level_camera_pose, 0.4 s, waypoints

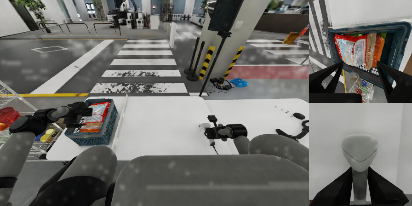R 367 625 327, -3 91 42, 100 1 6, 32. L -407 463 353, 11 88 46, 5 46 -89, 89. Base. Camera 677, 0 71 71, 100 0 0
R592656332497591542600501506032 L398616338511588546505546411089 B500500500

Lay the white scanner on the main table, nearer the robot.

R593659331497591542600500505025
